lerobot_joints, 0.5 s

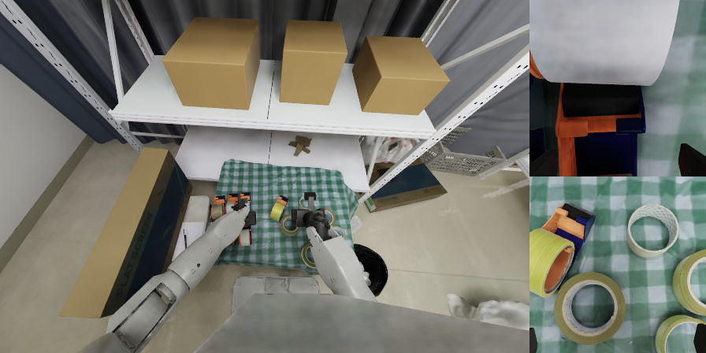R joints 19 -8 19 111 -30 -52 -34, 422 -113 246, 55 1 -84, 0 -100 -1, 89. L joints 6 26 -40 -78 80 45 -47, 437 167 68, 11 -2 -99, 8 -100 3, 71. Torso joints -315. Base. Camera 161 60 1007, 51 1 -86, 0 -100 -1
{"right_j1.pos": 18.8, "right_j2.pos": -8.3, "right_j3.pos": 18.6, "right_j4.pos": 111.1, "right_j5.pos": -30.0, "right_j6.pos": -52.2, "right_j7.pos": -34.4, "right_grip.pos": 99, "left_j1.pos": 5.9, "left_j2.pos": 25.9, "left_j3.pos": -40.0, "left_j4.pos": -77.9, "left_j5.pos": 79.7, "left_j6.pos": 44.6, "left_j7.pos": -47.3, "left_grip.pos": 78, "t1.pos": -314.6, "forward.pos": 0.0, "left.pos": 0.0, "turn_left.pos": 0.0}

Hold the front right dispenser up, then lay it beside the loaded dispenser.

{"right_j1.pos": 18.8, "right_j2.pos": -8.3, "right_j3.pos": 18.6, "right_j4.pos": 111.1, "right_j5.pos": -30.0, "right_j6.pos": -52.2, "right_j7.pos": -34.4, "right_grip.pos": 99, "left_j1.pos": 6.6, "left_j2.pos": 26.3, "left_j3.pos": -39.9, "left_j4.pos": -76.9, "left_j5.pos": 79.3, "left_j6.pos": 44.0, "left_j7.pos": -46.9, "left_grip.pos": 78, "t1.pos": -314.6, "forward.pos": 0.0, "left.pos": 0.1, "turn_left.pos": 0.0}
